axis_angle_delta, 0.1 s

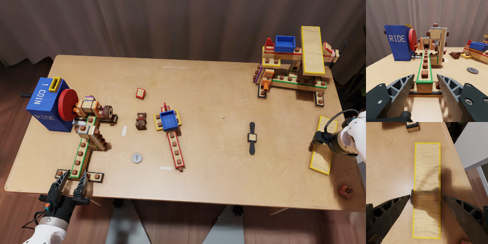R 464 -524 28, 25 -9 -96, -34 -94 0, 78. L 307 318 41, 96 -1 -26, -1 -100 0, 49. Camera 105 -46 829, 47 3 -88, 7 -100 0

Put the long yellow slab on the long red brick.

right position: 0.1 0.0 -0.7; rotation: 0.04 1.00 0.00 0.4; gripper: 7.9
left position: 0.0 0.0 0.0; rotation: 0.00 -0.73 -0.69 0.1; gripper: 5.0
